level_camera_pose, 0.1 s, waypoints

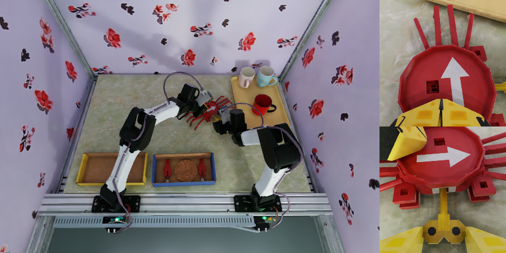R 164 916 576, -37 61 70, 89 0 46, 37. L 93 894 648, 68 64 37, 46 2 -89, 0. Camera 949, 1 86 51, 100 -1 0
R541729394463561570589500546037 L523724412568564537546502411000

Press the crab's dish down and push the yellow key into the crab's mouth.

R541728394459562566585500553027 L524726411568565536546501411000
